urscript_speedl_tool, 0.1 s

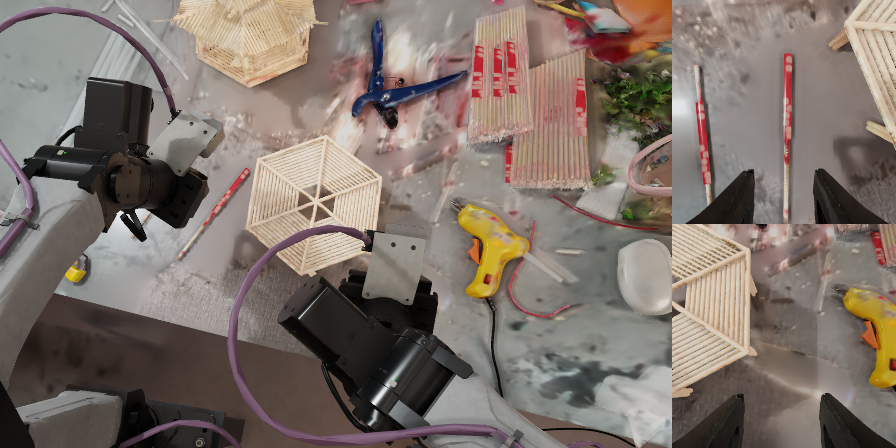R 65 676 156, 17 72 67, 98 -7 -17, 36. L -189 717 285, 23 92 33, 84 -1 -55, 28. Camera 835, 0 95 31, 100 0 0

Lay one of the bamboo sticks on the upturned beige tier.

speedl(in_tool([0.028, 0.074, 0.002, 0.11, -0.19, -0.07]), a=5) # right
rq_move(152) # right
speedl(in_tool([0.000, 0.000, 0.000, 0.00, 0.00, 0.00]), a=5) # left
rq_move(177) # left
